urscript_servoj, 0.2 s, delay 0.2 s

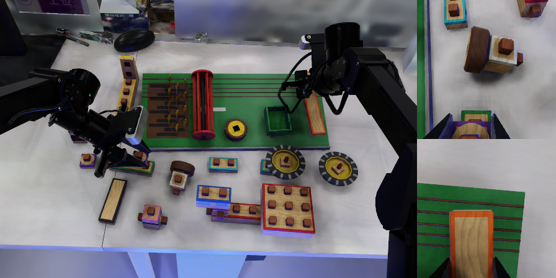R joints 7 136 124 -41 -1 -5, 601 -220 86, 57 9 -82, 21 -98 3, 31. L joints -5 122 89 -53 49 88, 394 135 52, -6 -75 -65, -100 8 0, 30. Camera -1 -2 701, 57 1 -82, 8 -100 4
servoj([0.1189, 2.3804, 2.1671, -0.7076, -0.0195, -0.0789]) # right
rq_move(166) # right
servoj([-0.0960, 2.1217, 1.5523, -0.9265, 0.8566, 1.5339]) # left
rq_move(168) # left

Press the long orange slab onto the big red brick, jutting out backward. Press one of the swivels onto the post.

rq_move(255) # right
servoj([-0.1041, 2.1268, 1.5323, -0.8926, 0.8822, 1.5222]) # left
rq_move(255) # left
